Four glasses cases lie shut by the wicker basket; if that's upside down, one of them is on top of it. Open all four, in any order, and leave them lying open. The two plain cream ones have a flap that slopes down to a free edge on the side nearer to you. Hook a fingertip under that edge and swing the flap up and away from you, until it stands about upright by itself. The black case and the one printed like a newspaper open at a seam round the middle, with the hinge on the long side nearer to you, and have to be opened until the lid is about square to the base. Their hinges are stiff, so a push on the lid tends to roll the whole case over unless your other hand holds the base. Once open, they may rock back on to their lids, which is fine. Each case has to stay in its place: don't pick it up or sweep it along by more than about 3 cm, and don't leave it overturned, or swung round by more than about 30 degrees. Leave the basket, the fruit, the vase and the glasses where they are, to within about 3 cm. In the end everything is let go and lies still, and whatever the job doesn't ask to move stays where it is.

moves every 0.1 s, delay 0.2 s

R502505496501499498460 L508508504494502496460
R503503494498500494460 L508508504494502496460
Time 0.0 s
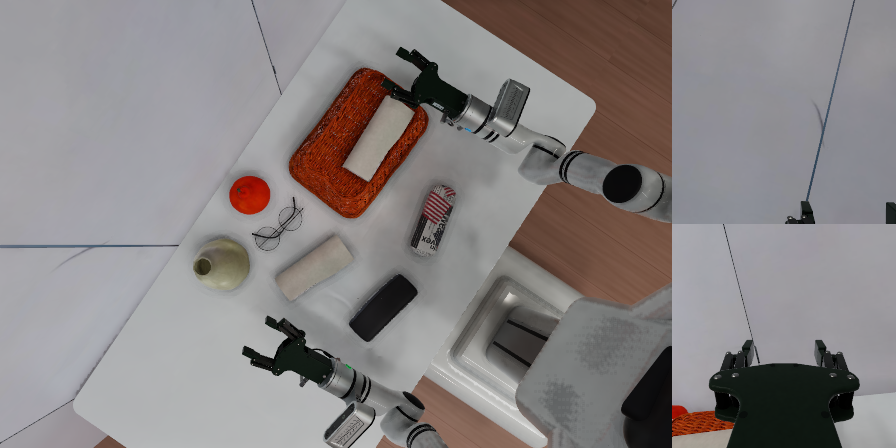C587 R523697333412483544541522589063e614666275 L465693214420469551559475577064e547670157

R506503491496501488460e537459574 L509512498491504493460e490491456
R508503487493501483468e546446587 L513518502486504491469
R513496486491500480480e546441582 L517520503485506490481
R515491484492499479500e540443564 L516521501486505490500
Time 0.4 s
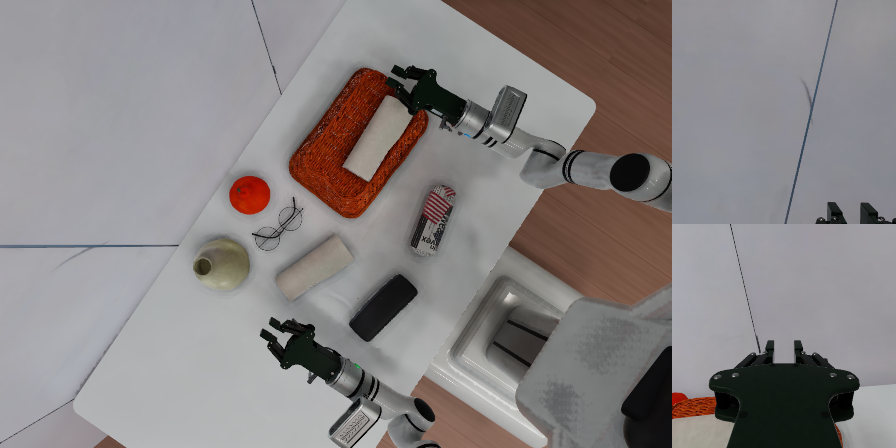C587 R523702331411489544542519589012e618663281 L470697218421481558561479577012e544668144

R515493480492498479500e530449546 L517521503485505490500
R514497484493499482500e519459530 L517521504485505489500
R511501491495501485500 L517521504486505489500
R508504490495501486500 L518521505486505489500
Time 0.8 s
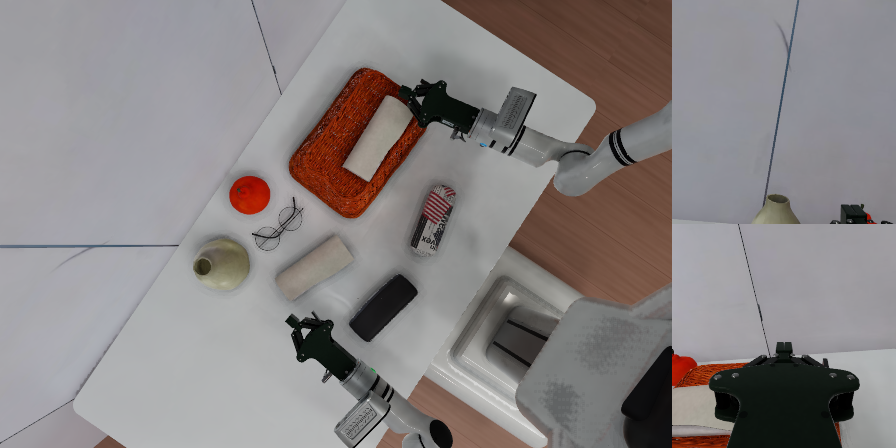C587 R529702323412521544547515587000e629644302 L479706222426509566565488575000e541662129

R507503488494500486500 L518521506486505489500
R507502489495500486500 L518520506486505489500
R506502489495500486500 L519520506486505489500
R506502488495500486500 L519518508487505489500
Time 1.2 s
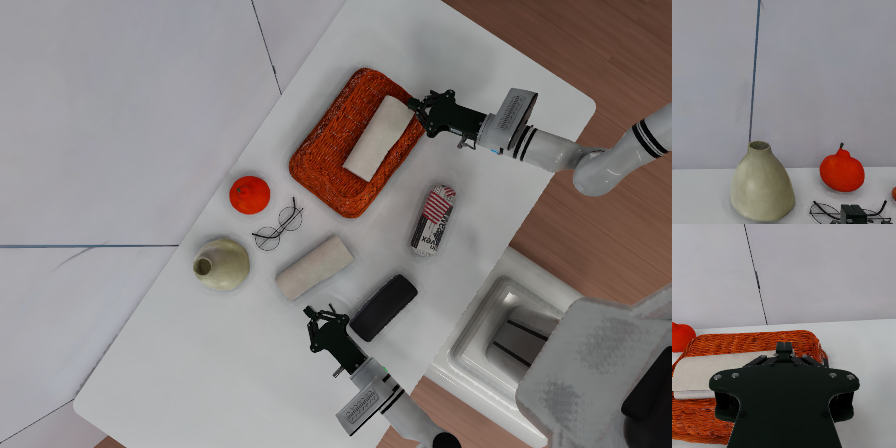C587 R532705319419540542550511586000e629635307 L486714224433531567569494572000e539658125

R506502487496499486500 L519518508487506489500
R506503487496499486500 L518518508486506489500
R506503487495500486500 L517517508485505490500
R502500492497500493500 L510508506492503495500
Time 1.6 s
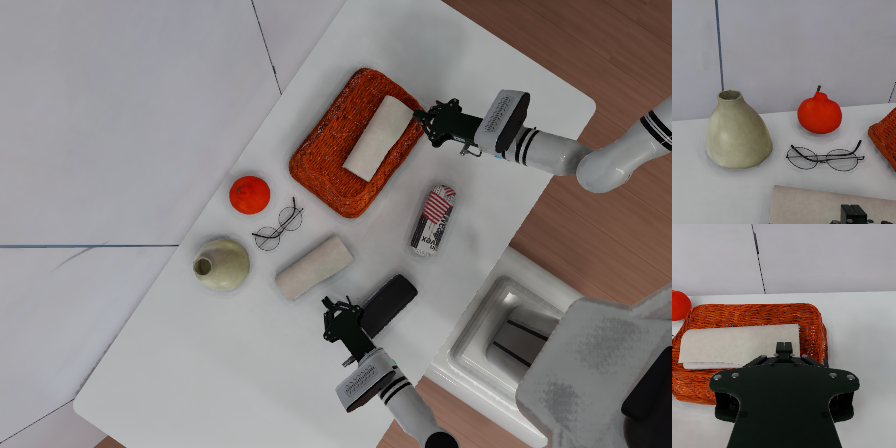C587 R536707314429559539552506585000e621622309 L495722227445555563575497567000e530653128

R491488494502497493500e400431432 L509507506494503495500
R493494488499497491500e400442406 L511512504491503494500
R492490489502495490500e427456413 L510509507491503495500
R485485493504494495500e464476444 L506505504495502497500
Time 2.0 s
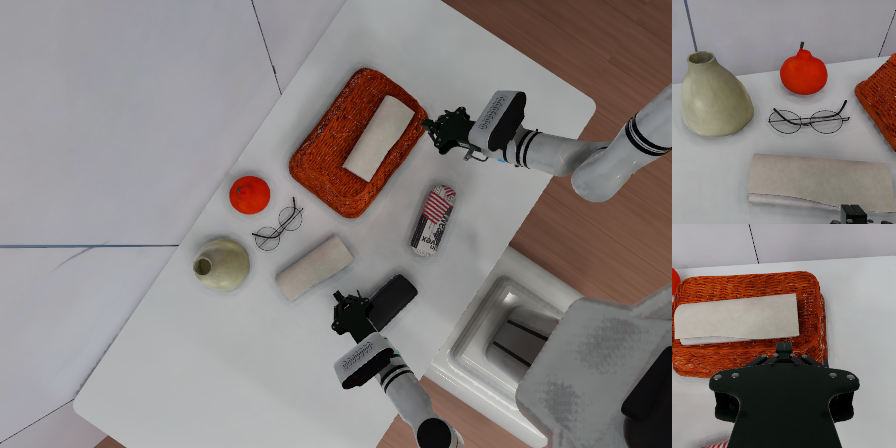C587 R542712310441573535556506582000e595602296 L501728230456570556578499562000e521648137

R493496489501496496500 L506504503496502497500
R502502493499499495500 L506506502495502497500
R502501496499500495500 L504505503496502497500
R501500497499500496500 L504505502496501498500
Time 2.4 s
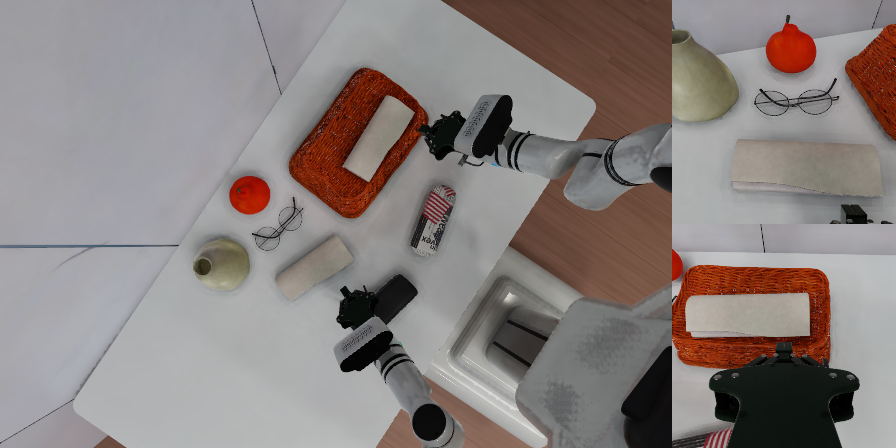C587 R539709308444576534552501585000e581593278 L504730231461576552580500560000e517645143

R500500496499499497500 L505504502496501498500
R501501497499500497500e493497482 L505504503497502498500
R501500498499500497500e491498478 L505505503497502497500
R500501495500497497500 L504504502497501498500
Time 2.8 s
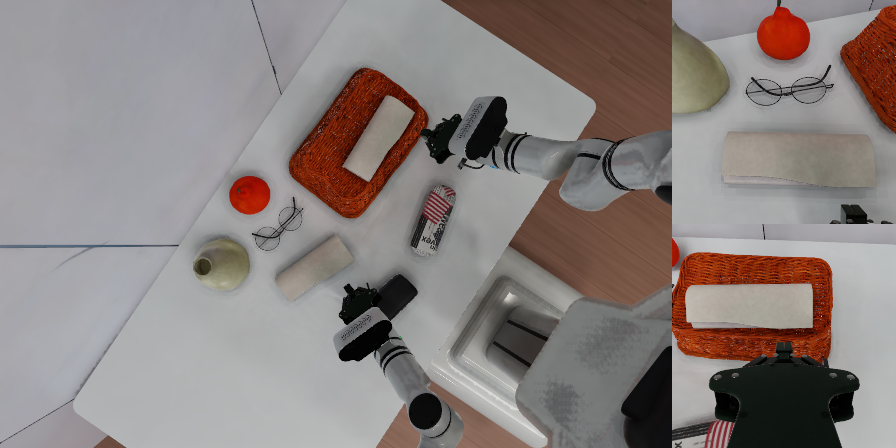C587 R540710306449580532553500585000e580590274 L506732232465580549581500559000e515642148

R499500497
hold
hold
hold
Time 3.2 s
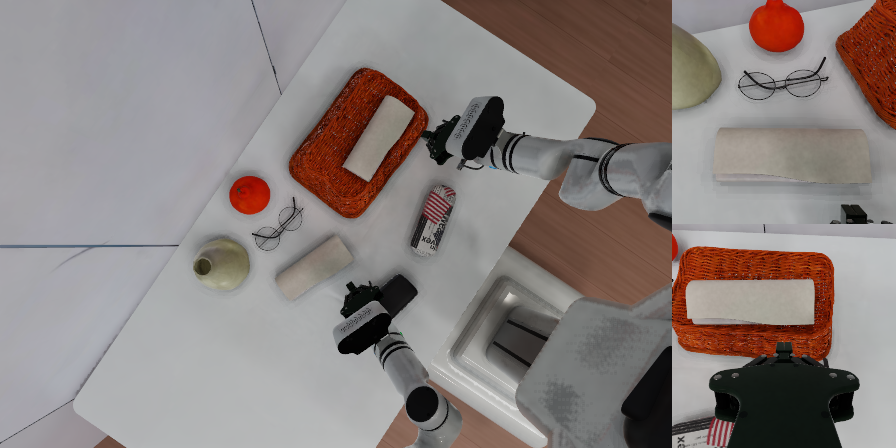C587 R540710305451581531552499585000e578590269 L507733232467582547582500558000e514641151

hold
R495512504 L496512505
R489524507 L493524510
R492528507e490528495 L495524513
R493525505e490526491 L498520514
R494517503 L497513512
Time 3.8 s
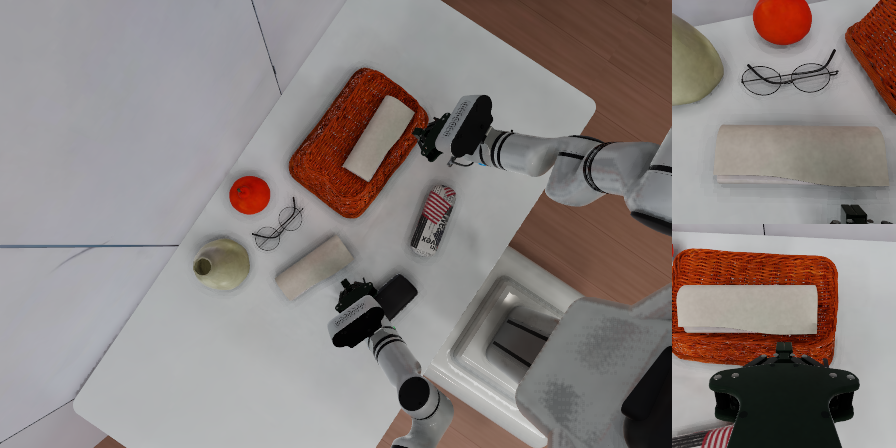C587 R536715308450581532552499585000e576595270 L504740234466582546581501558000e515644153

R495511502 L498507509
R495505504 L497502509
R494502504e497504493 L496500509
R495497503e497500491 L497495508
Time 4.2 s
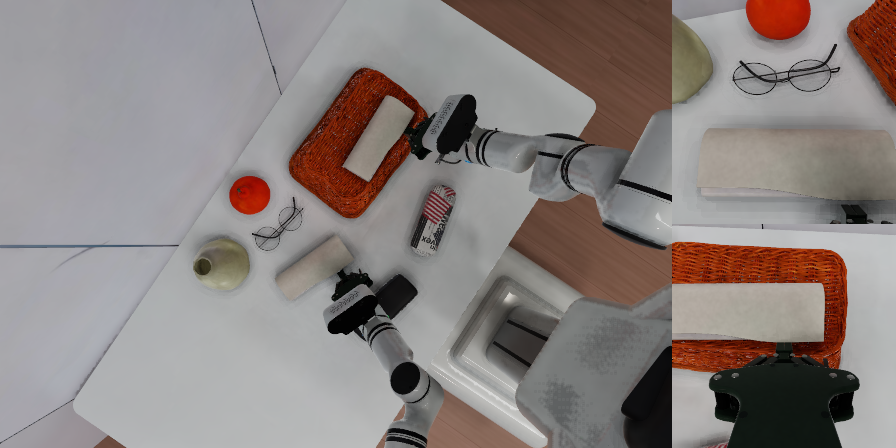C587 R533720310450581531552499585000e574601268 L502745238467582546582501558000e517646157

R495493501 L498491507
R492487503 L495485507
R490483505 L493482508
R485482507 L490483512
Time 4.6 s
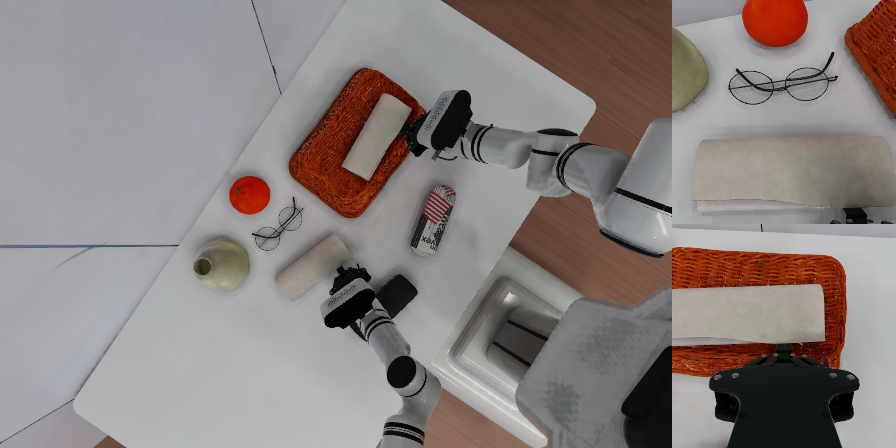C587 R532719311451582531552498585000e574601266 L501743241467582546582500558000e516644160

R483484508 L488484515
R481487511e504493506 L486486518
R481490511e504496508 L485489519
R481495512 L486494520
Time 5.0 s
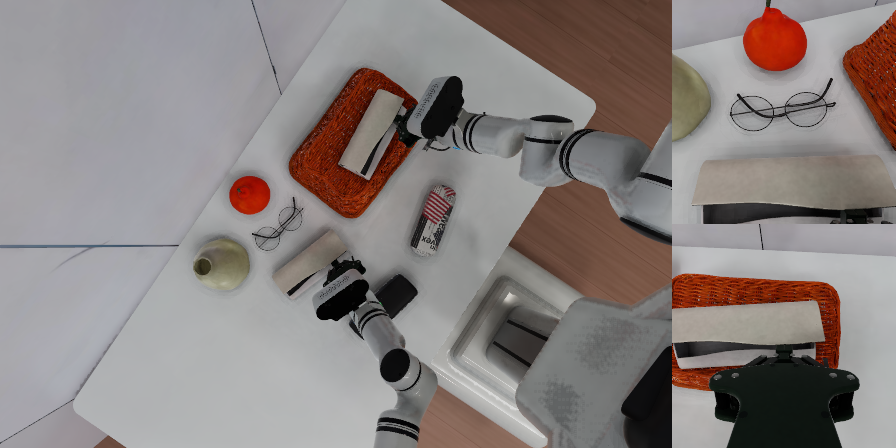C587 R526712314451581531552499585000e576596269 L497737245467582546582500558000e514639164

R482499513 L488497521
R484502513 L491500520
R486504512 L491502519
R489506510 L493504515
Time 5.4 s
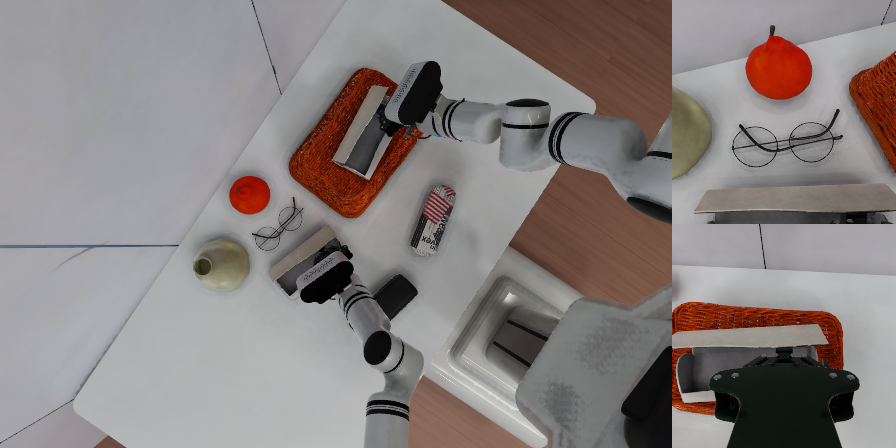C587 R517710319450581531552499586000e578597274 L491735253466582546582501558000e514636171

R491506509 L496504513
R495506507 L498504510
R497506505 L499503508
R508495496 L506493496
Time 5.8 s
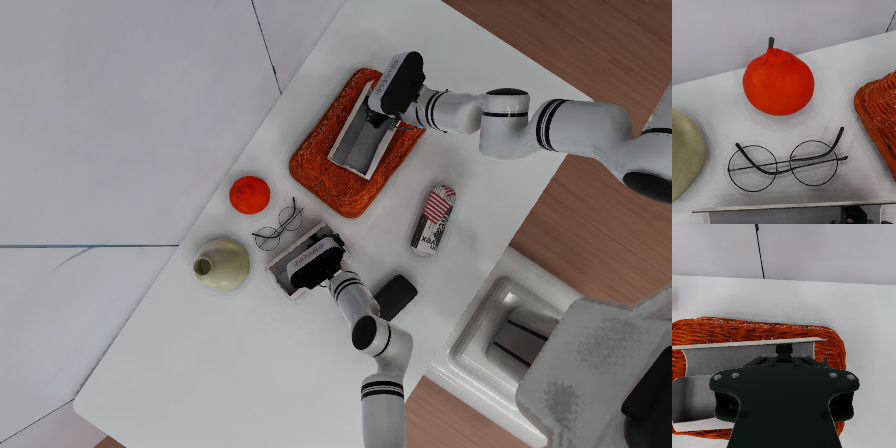C587 R512712322450581531552499586000e579600278 L487736258466582546582501558000e515636176

R517484489 L513482487
R522473484 L512474476
R523469481 L511472469
R513480487 L504483480
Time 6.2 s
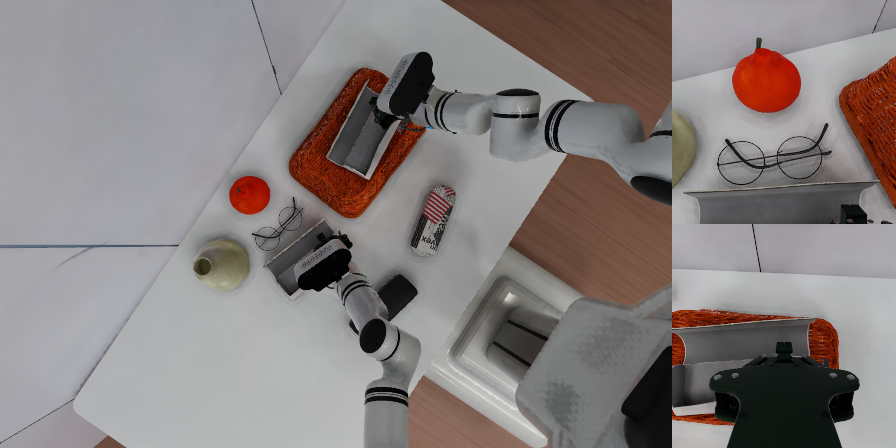C587 R517709320452582531552498585000e579596276 L492732256468582547582499557000e514634174

R500491495 L496494492
R499498500 L497498499
hold
hold
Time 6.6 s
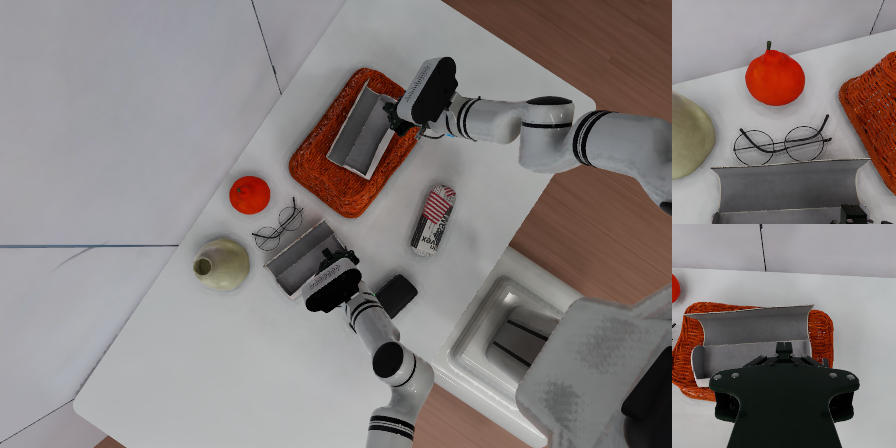C587 R522703316451581531552498586000e580588271 L494727250467582546582501557000e510630167

R505502496500492499540 L505500495500505500540
R509504491501484498540 L510502490499512500540
R513506489500482498540 L511503487498515500540
R513507488499481498534 L510501488498515500534
R514507488500481498521 L511501489499515500521
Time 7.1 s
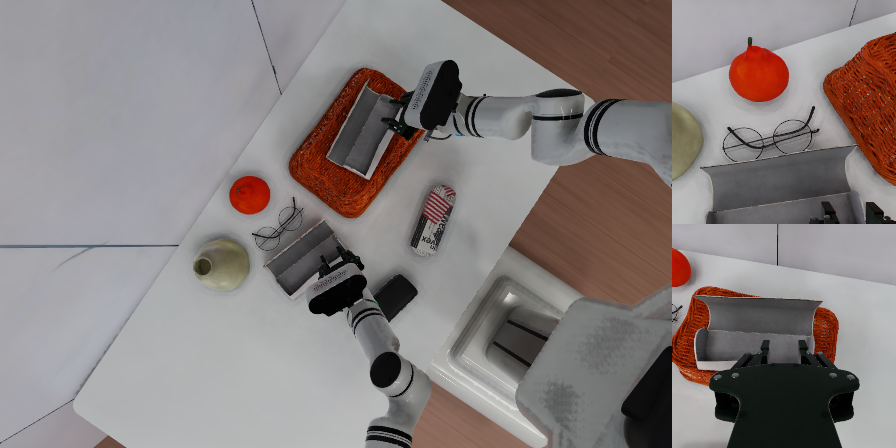C587 R524703313448582524538496593035e583587276 L498727247472583549588501547036e509628164

R515507489500482498510 L511500489499515500510
R513509485500482498500 L511500489498516500500
R514509488501482498500 L511500490498516500500
R515510485500481498500 L510498492499515500500
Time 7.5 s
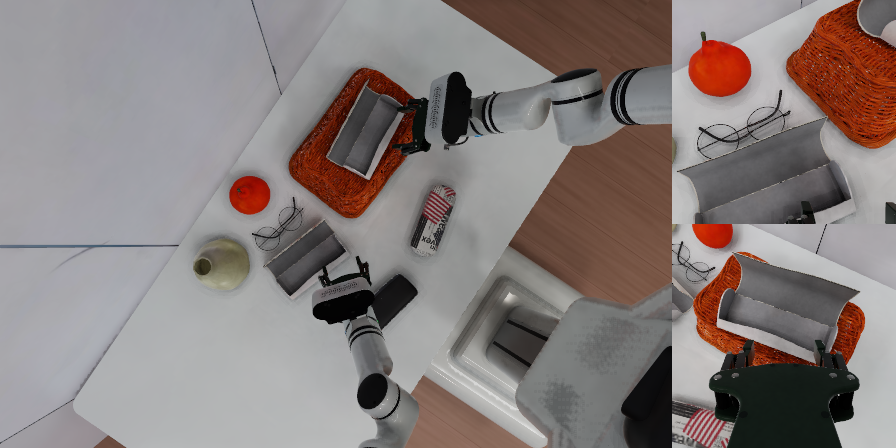C587 R528706307446584509509496599062e590587288 L503729242484584551597502526063e507622161

R514510484500480498500 L511499491499515500500
R513511482501480498500 L510499492499515500500
R512512479501480498500 L511499492499516500500
R513514476500480497500 L511499492499516501500
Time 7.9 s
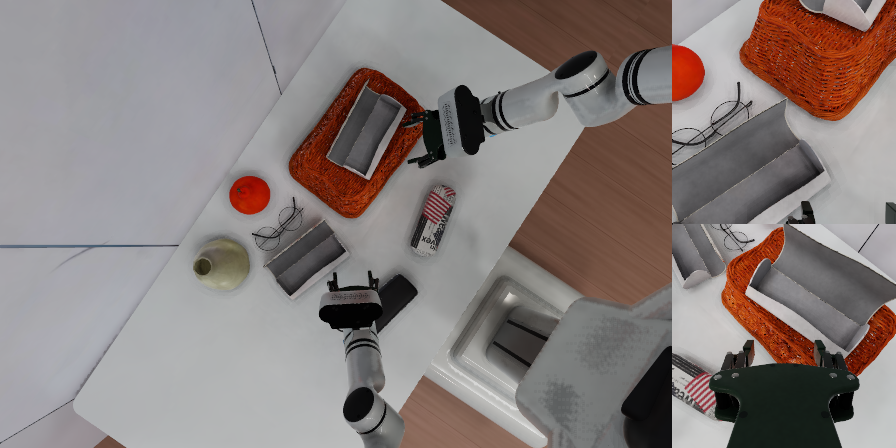C587 R534710300448585494482495598062e595590293 L509730237497586551600502503063e507615163

R514514477500480497500 L512499493499516501500
R513514475500479498500 L512500492499516500500
R513515475501480498500 L513500492499517500500
R513517474501480497500 L515500491499517500500
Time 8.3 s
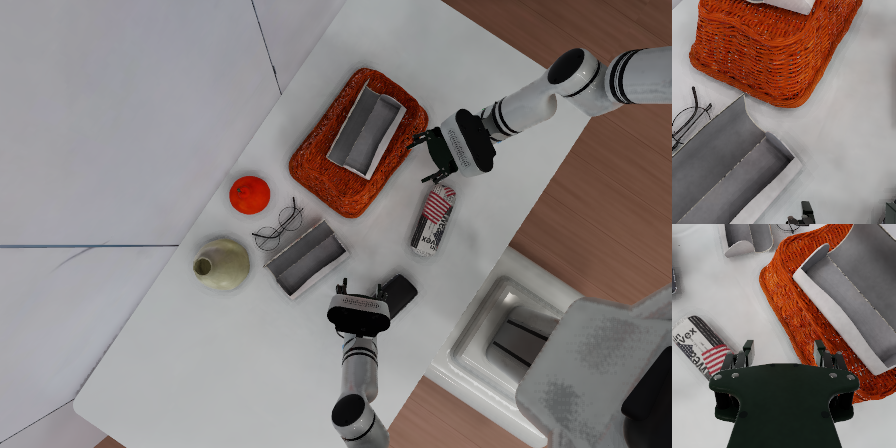C587 R539715292454587481454495589062e591593292 L513730232508587548598502480063e507610168

R513517473500480497500 L514501491498517500500
R513517472500480498500 L513502490498516500500
R514518472500480497500 L514501491499516500500
R513518474500481497500 L514501490499515500500
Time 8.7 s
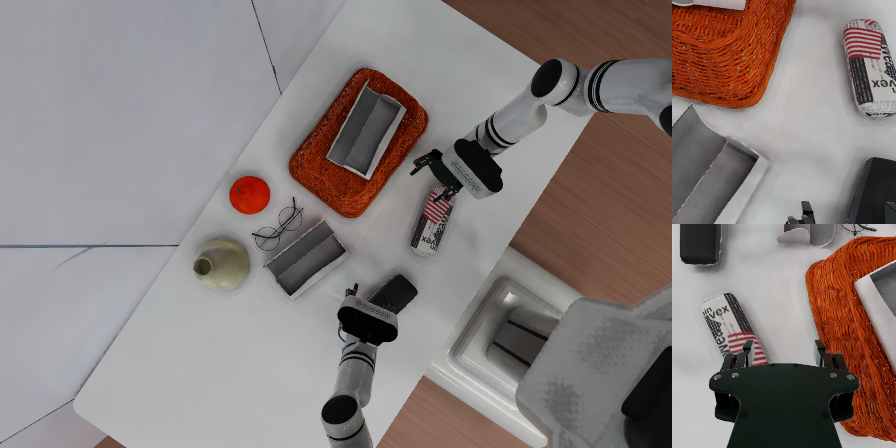C587 R543721281464588470431496572062e587598290 L518731227518588543591502458063e509608172

R510515477500484498500 L511501492498513501500
R508512481500487498500 L509501494499511500500
R505507490500493499500 L505501498500506500500
R504506491500494499500 L504501496499504500500
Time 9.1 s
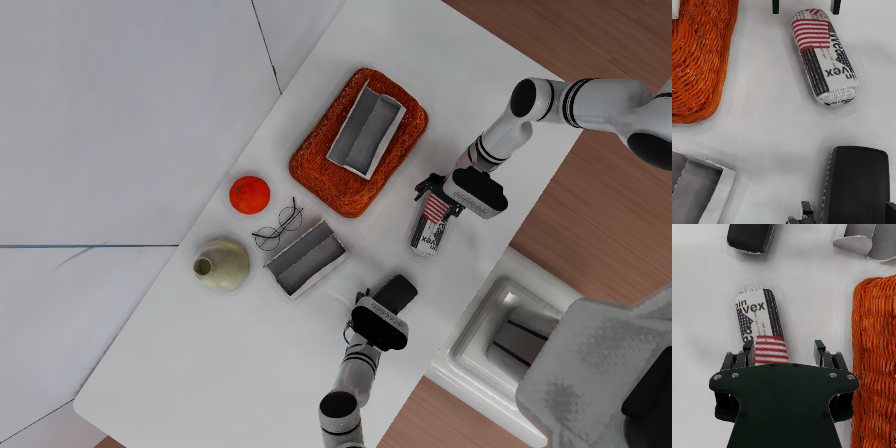C587 R548727272475589463415498553062e583604286 L523731224526589537581501441063e509607175

R504506490500493499500 L505501495499505500500
R505507489500493499500 L505501497499506500500
R503505492500495500500 L504501497500505500500
R503504493500495500500 L504500498500504500500
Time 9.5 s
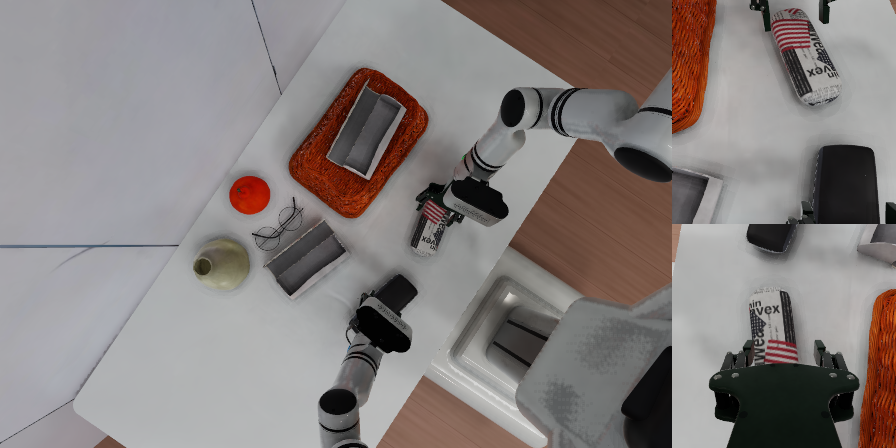C587 R549729268479590461411499545062e582606284 L525732222529590534576500435063e510607176

R502504493500496500500 L504500497499503500500
R503505493500496499500 L503501497499503500500
R502504493500495499500 L504501498500504500500
R502503495500496500500 L503501498500503500500
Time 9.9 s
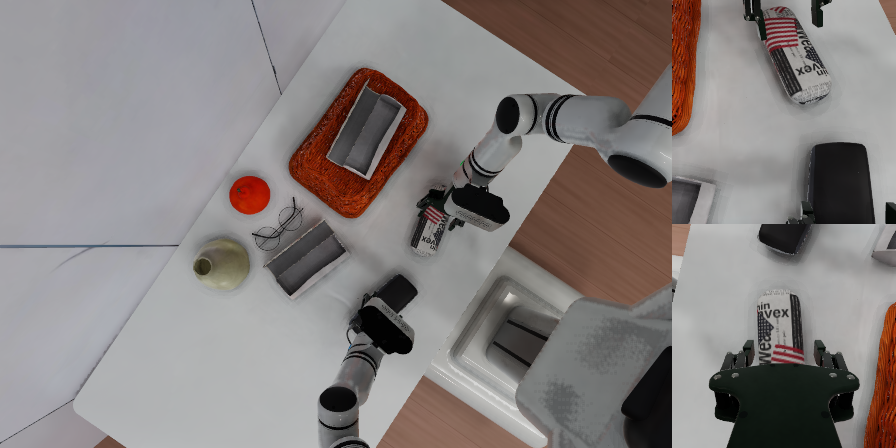C587 R550731266482590460408500540062e581608283 L526732221530590532573500431063e510607177

R501502497
R501501498
R501500498
R501500498
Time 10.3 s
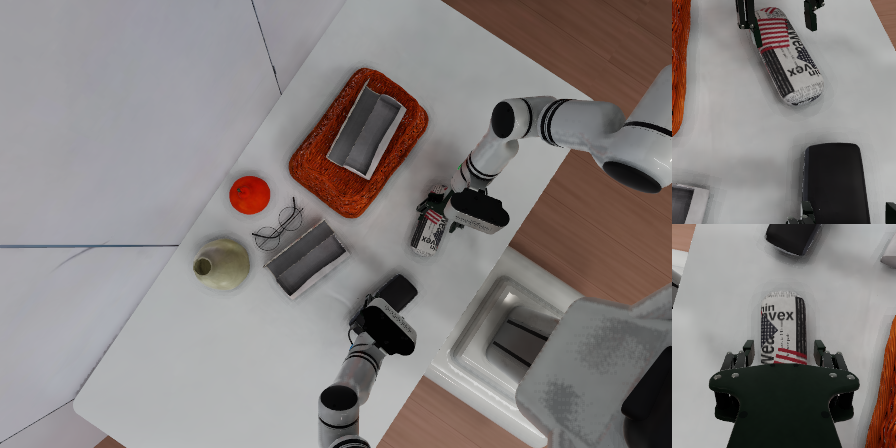C587 R551732265484590460407500537062e580609282 L526732220531590531571500430063e510607177

hold
hold
hold
hold
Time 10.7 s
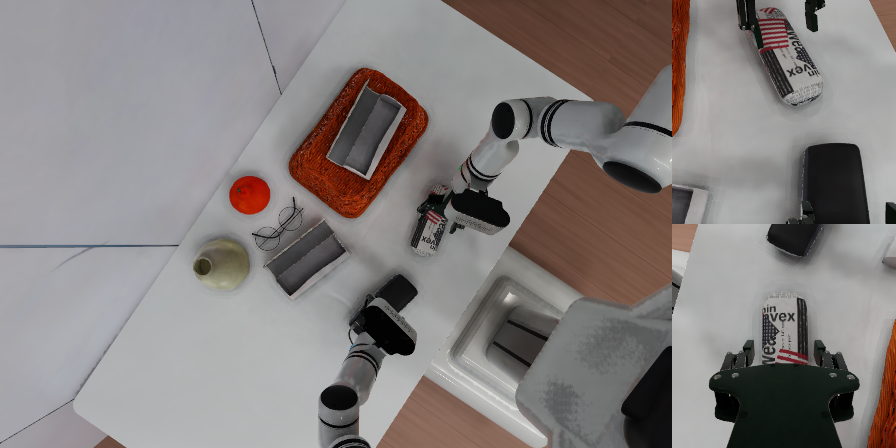C587 R551732264484590459407500536062e580609282 L527732220531590531571500429063e510608177

R499506500 L500506500
R499511500 L500511500
R501512499 L501511500
R501510499 L501508501
R500508500 L501507501
R501507500 L501507500
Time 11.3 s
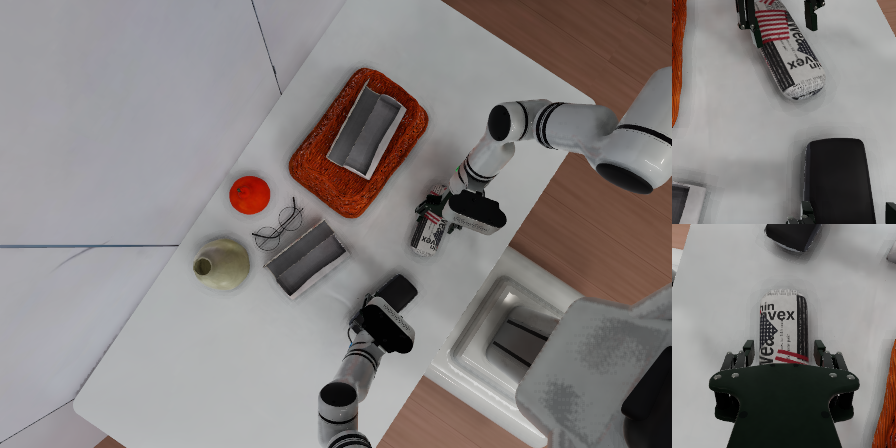C587 R551735264484590459407499536062e580612282 L526736220531590531571500429063e510611177

R502507500 L501507500
R501507500 L501505500
R501506500 L501504500
R501505500 L500504500
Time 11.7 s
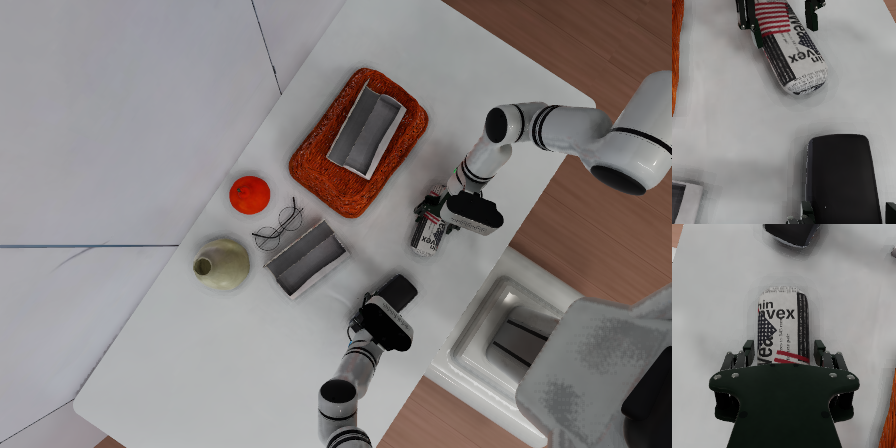C587 R550738264484590459407499536062e580615282 L526738220531590531571500429063e510614177

R501503501 L501502501
R501501500
R502501500500500499483 L501500501500500500483
R501501500500500499483 L500500500500500500483
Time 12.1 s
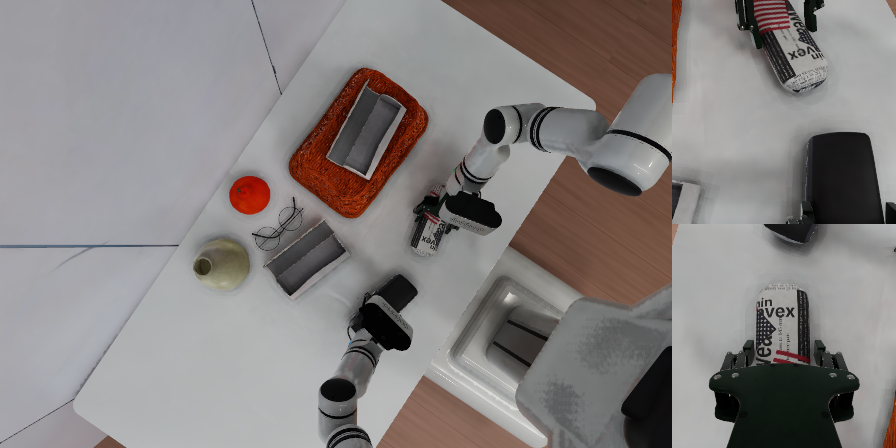C587 R550739264484590459407499536062e580616282 L526740220531590531571500429063e510615177

R501500500500500500489 L500500500500500500489
R501500500500500500489 L500500500500500500492
R500500500500500500489 L500500500500500500492
L500500500500500500492
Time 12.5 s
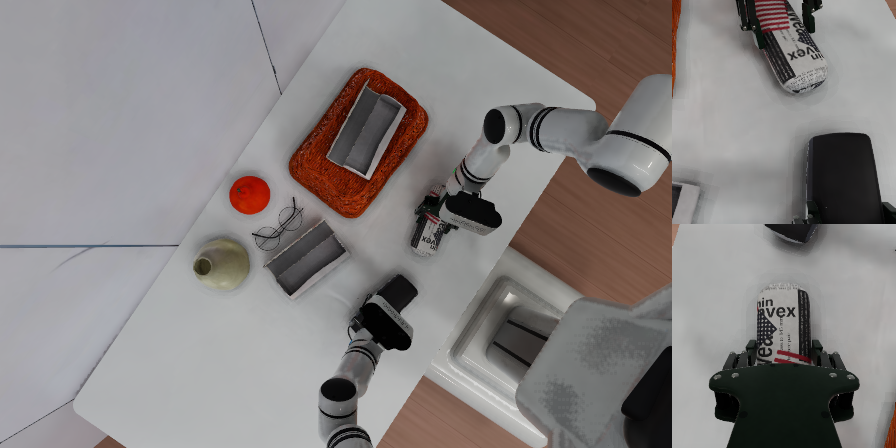C587 R551740264484590459407500536057e580617282 L526740220531590531570500429054e510615177

hold
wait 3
R500499500501500504490 L500498500503500503490
R500497500503500507490 L500497500506500505490
R500495501504502511490 L498496497508499508490
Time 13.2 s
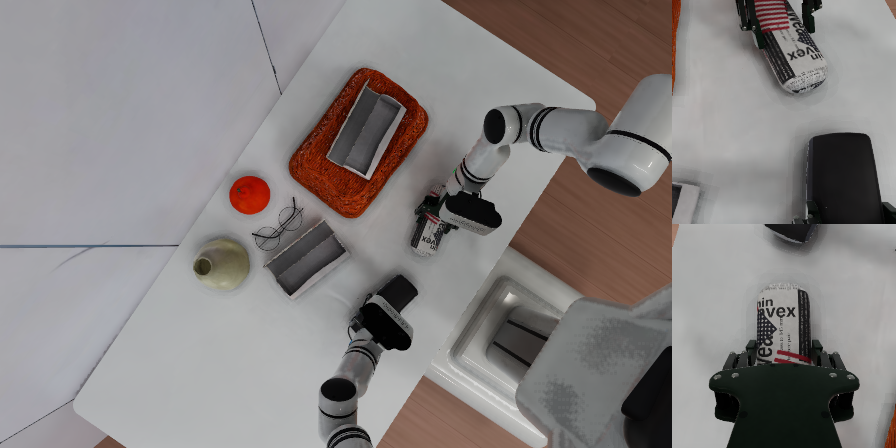C587 R551740264483590460406498535057e581616283 L527739221530590532570501429054e510615176

R500494502505502514490 L495495497510498512490
R504494506506505515490 L497495494512498513490
R505498503504506514490 L496497492512498514490
R511500511503507507490 L496502489506497507490
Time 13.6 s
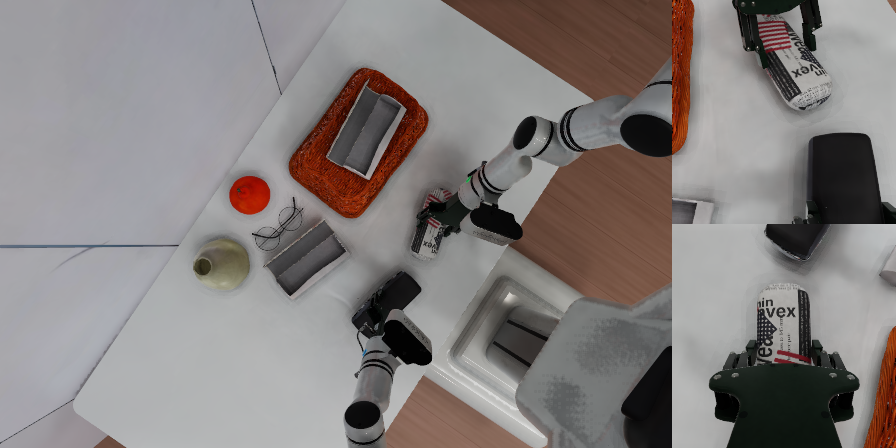C587 R549737262467587464407477530057e591614293 L528737222519587545568521430054e507616162

R519504517504507507490 L499501491507498507490
R512501509506503514490 L499497496512499512490
R515503503506504515490 L505500490512499512490
R516504498506502515490 L504501489512498513490
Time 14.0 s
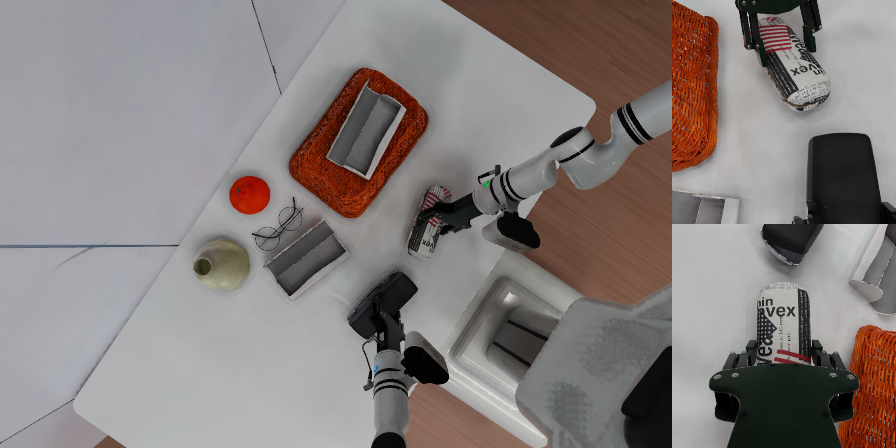C587 R549734264449581472415457531057e625631307 L527735222505581558563542435054e511627141

R510499495505501517490 L506499493513499513490
R508498496505502517490 L509500492513499512490
R506497497505502518490 L509500493513499511490
R506497497505502518490 L511500493513499511490
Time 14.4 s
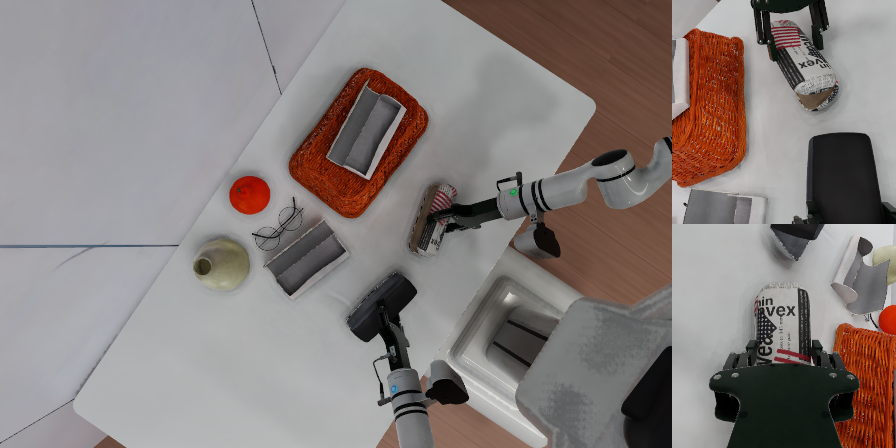C587 R552734264430568480429434525057e653649296 L526733220489567573552567447054e531644119

R506497497505502518490 L513501495513500511490
R505497497505502518490 L516501497514499509490
R505497497505501518490 L514496502516498509490
R504496497505501518490 L510494504517498509490
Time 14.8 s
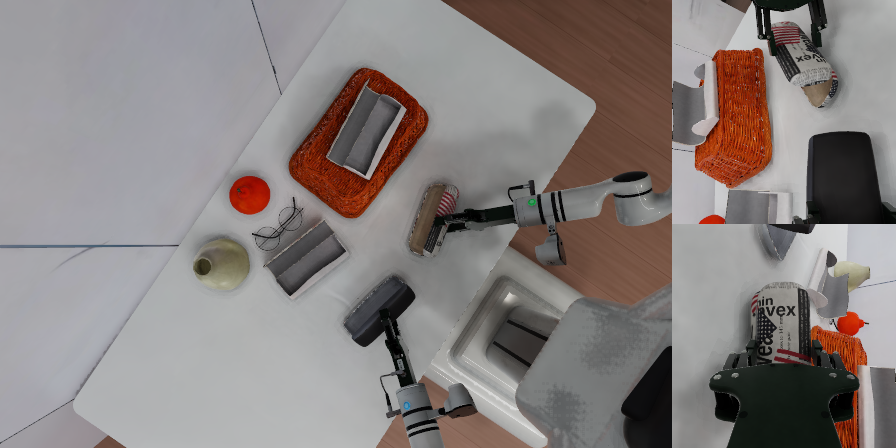C587 R554733263414549486449416518057e666658278 L527733216477550584534585459054e571659114

R503497498505501517490 L507494504516499509490
R502497497505501517490 L505493504515500510490
R501497498504501514490 L503493505512500508490
R498496497502500510490 L502493505510500506490
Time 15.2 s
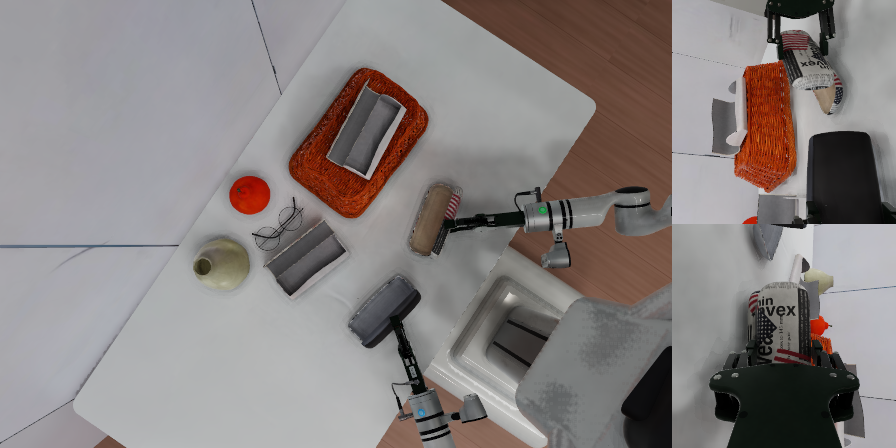C587 R557732263404527490472404509057e665665266 L530733215470528591519595477054e585667128

R497496499501500506490 L501495504506500503490e485505505
R497497501 L500497504e493501498
R498498502 L498498500
R499498503
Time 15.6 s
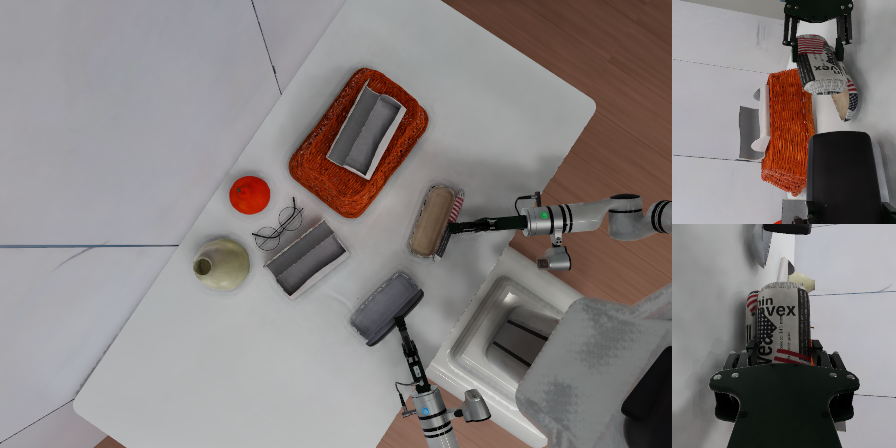C587 R557732261402516491483402506057e658669262 L532731216469516594513598488054e580670133

R499498503
R499499503
R499500502
hold
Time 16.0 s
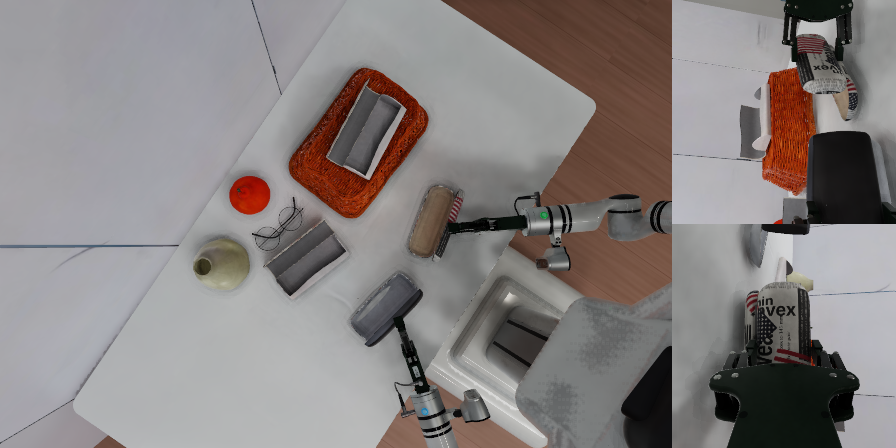C587 R557731262402515491484401506057e657670262 L531731216468516594513598488054e580670133

hold
hold
R500500500500500500514 L500500501500500501514
R500500500500500500507 L500500501500500501510
R500500500500500500505 L500500500500500500507
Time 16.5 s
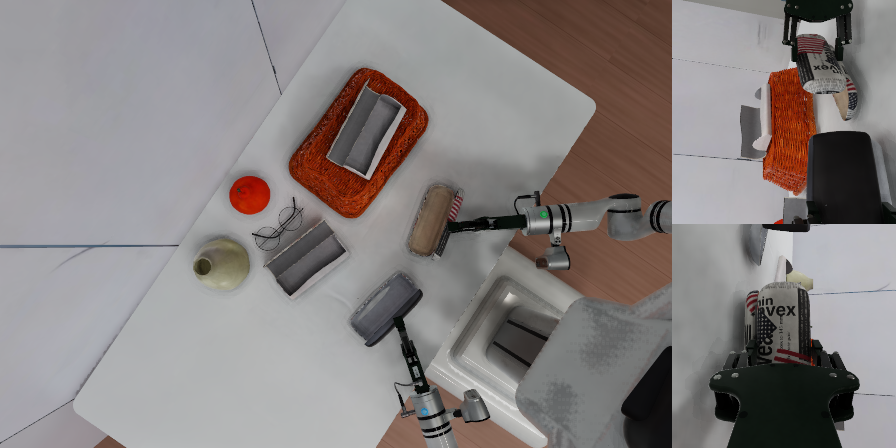C587 R557731262402515491484401506057e657670262 L531731216468516594512598488055e580670133

hold
hold
hold
hold
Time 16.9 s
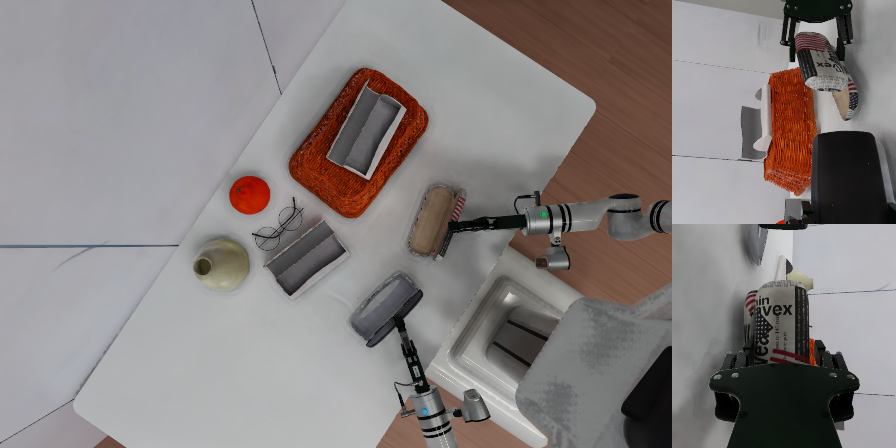C587 R557731262402515491484401506062e657669262 L531731216469515594512599488063e580670133

R499502500498500494500 L500503501496500495500
R499504500495500488500 L499505501491500491500
R503506501494500484500 L499508497487500490500
R505510503494500482500 L500512495485500489500
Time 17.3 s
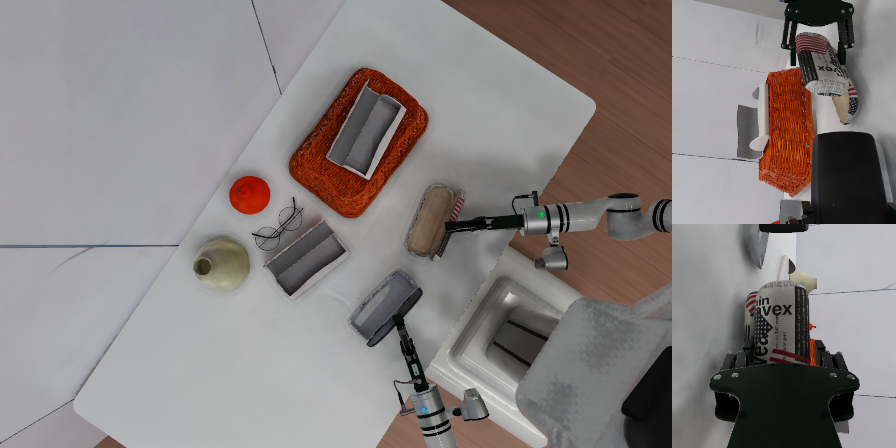C587 R555731262403520491479403509062e660668264 L531731217470520593517597485063e581669130

R506509502494500482500 L500512494485500488500
R506509501495499482500 L500511493485500488500e471482464
R507505499496499485500 L501507491487501492500e464482467
R510503499497499487500 L501503489489501494500
